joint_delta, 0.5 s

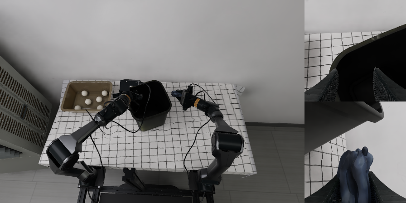R joints -4 99 -55 -81 -49 -6, 432 -163 192, 63 69 -35, 58 -12 80, 27. L joints -39 88 -76 34 44 -54, 385 95 265, 73 -7 -67, -6 -100 5, 41. Camera -103 -43 1026, 50 3 -87, 4 -100 -1

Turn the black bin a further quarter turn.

R500500500500500500473 L387537471646752159501
